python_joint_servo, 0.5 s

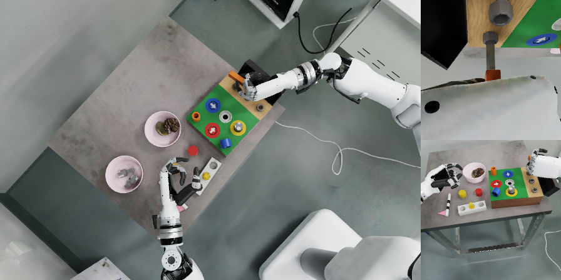R joints -70 -42 60 -66 115 -2 -48, 621 -142 137, 82 25 -51, -26 96 6, 16, tips -38 130 188, -45 166 207, -50 121 152, -70 125 143, -91 131 136. L joints -34 28 -7 -92 34 23 -29, 523 138 191, 7 -96 27, 99 4 -12, 24, tips 22 98 202, 22 159 213, 33 118 159, 55 122 155, 77 127 151. Camera 441 145 1001, 12 -11 -99, -69 -73 0
right.servo_j([-1.215, -0.736, 1.051, -1.153, 2.001, -0.031, -0.843])
right.gripper.move(0.016)
right.move_thumb(-0.038, 0.130, 0.188)
right.move_index(-0.045, 0.166, 0.207)
right.move_middle(-0.050, 0.121, 0.152)
right.move_ring(-0.070, 0.125, 0.143)
right.move_little(-0.091, 0.131, 0.136)
left.servo_j([-0.601, 0.482, -0.123, -1.608, 0.598, 0.409, -0.507])
left.gripper.move(0.024)
left.move_thumb(0.022, 0.098, 0.202)
left.move_index(0.022, 0.159, 0.213)
left.move_middle(0.033, 0.118, 0.159)
left.move_ring(0.055, 0.122, 0.155)
left.move_little(0.077, 0.127, 0.151)

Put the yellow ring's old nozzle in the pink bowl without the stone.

right.servo_j([-1.225, -0.747, 1.049, -1.164, 2.002, -0.044, -0.850])
right.gripper.move(0.033)
right.move_thumb(-0.039, 0.126, 0.189)
right.move_index(-0.045, 0.171, 0.207)
left.servo_j([-0.618, 0.487, -0.143, -1.595, 0.570, 0.384, -0.524])
left.gripper.move(0.030)
left.move_thumb(0.022, 0.099, 0.201)
